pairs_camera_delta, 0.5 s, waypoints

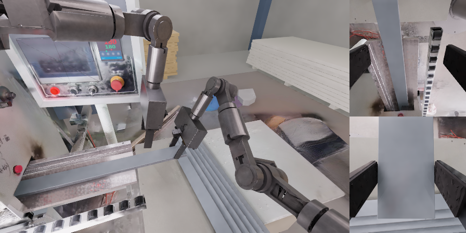R 0 144 709, -42 81 41, -29 -55 78, 60. L -93 60 546, -20 82 53, 25 57 -78, 81. Base. Camera 815, 0 -81 -59

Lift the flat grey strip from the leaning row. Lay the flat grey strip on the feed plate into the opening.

R: position x=-6 y=+1 z=-2 rotation rx=+0.0 ry=+0.5 rz=+0.2 grip=-41 | L: rotation rx=-0.5 ry=-0.4 rz=+0.2 grip=+1
